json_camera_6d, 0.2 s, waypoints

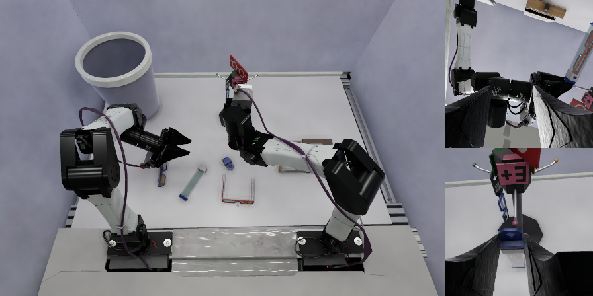R 48 -142 818, 2 -79 61, 100 4 2, 28. L -116 0 776, 87 37 32, 2 -69 73, 50. Camera 851, 0 -49 -87
{"right": {"position": [0.048, -0.142, 0.818], "rotation": [0.034, -0.608, -0.793, 0.999, 0.036, 0.015], "gripper": 0.028}, "left": {"position": [-0.116, 0.000, 0.776], "rotation": [-0.488, 0.626, 0.609, 0.025, -0.687, 0.726], "gripper": 0.050}}

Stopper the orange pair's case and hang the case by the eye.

{"right": {"position": [0.050, -0.143, 0.827], "rotation": [0.028, -0.618, -0.786, 0.999, 0.031, 0.011], "gripper": 0.000}, "left": {"position": [-0.116, 0.000, 0.776], "rotation": [-0.488, 0.626, 0.608, 0.025, -0.686, 0.727], "gripper": 0.050}}
